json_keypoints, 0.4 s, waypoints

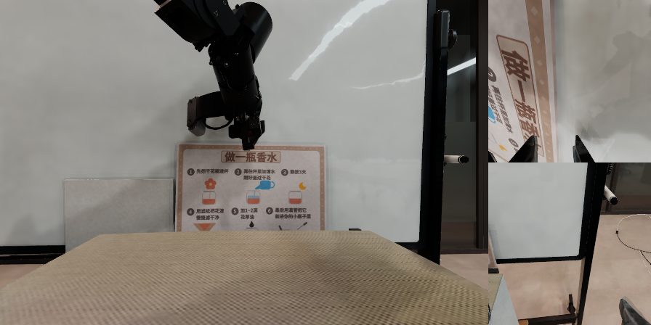R 242 -320 120, 98 -5 -17, -5 -100 3, 82. L 478 -19 163, 82 -16 -55, 56 3 83, 22. Camera -27 -6 115, 100 0 -1, 0 -100 -1
{"right": {"points": [124.1, -314.1, 141.2, 244.6, -269.6, 119.1, 239.7, -371.0, 121.7]}, "left": {"points": [379.6, 0.4, 228.7, 489.8, -18.5, 180.2, 466.2, -19.8, 145.5]}}

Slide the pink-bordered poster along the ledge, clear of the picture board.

{"right": {"points": [124.1, -314.1, 141.4, 244.6, -269.6, 119.3, 239.7, -371.0, 121.9]}, "left": {"points": [379.7, -1.2, 228.3, 489.7, -19.8, 179.2, 465.1, -21.0, 143.6]}}
